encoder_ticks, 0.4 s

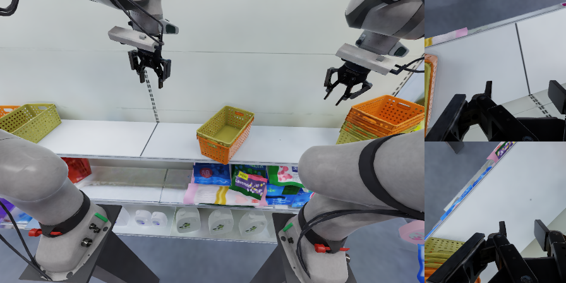R joints -10 -33 -10 -145 4 113 22, 363 -480 308, 6 15 -99, 67 73 15, 40. L joints -19 -20 -11 -127 4 103 -16, 376 177 345, -1 16 -99, 25 96 16, 70. Camera -227 -74 622, 74 4 -68, 5 -100 0
1931,1676,1934,403,2093,3336,2299,40,1827,1820,1922,598,2093,3219,1864,70

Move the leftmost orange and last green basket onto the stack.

1973,1607,2001,327,2129,3363,2357,39,1853,1721,1989,498,2082,3248,1943,70
